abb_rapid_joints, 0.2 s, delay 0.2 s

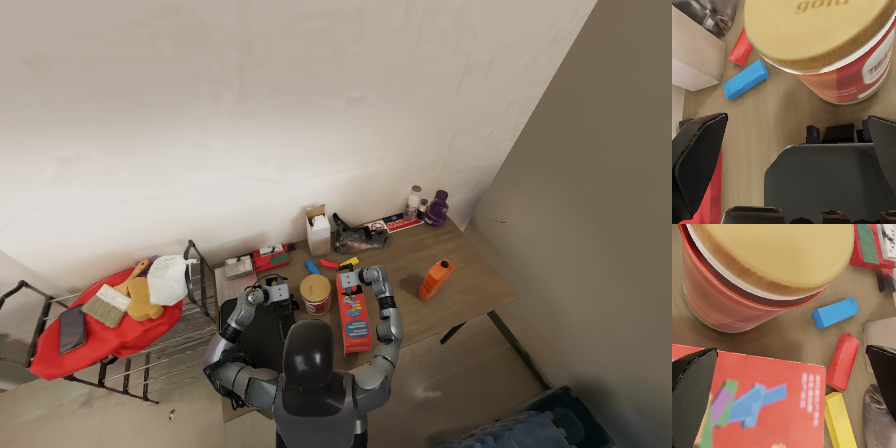R joints -78 -37 25 44 0 -16 81, 387 -64 153, 18 71 -68, 87 21 45, 82. L joints -47 69 -16 -14 -20 30 -57, 338 137 157, 49 -60 -64, -86 -22 -45, 82. Camera -127 -39 1082, 66 0 -75, 2 -100 1
T_ROB_R: MoveAbsJ [-78.2,-37.0,25.2,44.3,0.3,-16.5,80.8], vmax, fine, tool0;
T_ROB_R: g_MoveTo 81.8;
T_ROB_L: MoveAbsJ [-46.9,69.4,-15.7,-13.7,-20.1,29.7,-56.6], vmax, fine, tool0;
T_ROB_L: g_MoveTo 81.8;

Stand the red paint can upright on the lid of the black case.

T_ROB_R: MoveAbsJ [-72.8,-37.2,26.2,31.6,-1.2,-5.7,76.2], vmax, fine, tool0;
T_ROB_L: MoveAbsJ [-49.2,64.9,-19.9,-9.8,-17.1,26.3,-57.0], vmax, fine, tool0;
